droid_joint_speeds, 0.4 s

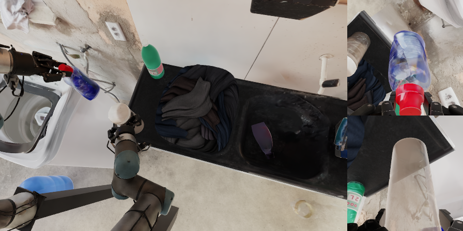R joints 83 -73 140 -196 -53 -39, 522 -72 219, 57 54 -62, -70 71 -3, 85. L joints 66 -85 104 -140 -96 11, 619 137 407, 44 -31 -84, 60 80 2, 46. Camera 389 -446 960, 26 20 -94, 28 -95 -13

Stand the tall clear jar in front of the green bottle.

[0.00, -0.18, -0.04, 0.22, 0.00, 0.00, 0.49, 0.00, 0.00, 0.00, 0.00, 0.00, 0.00, 0.94]
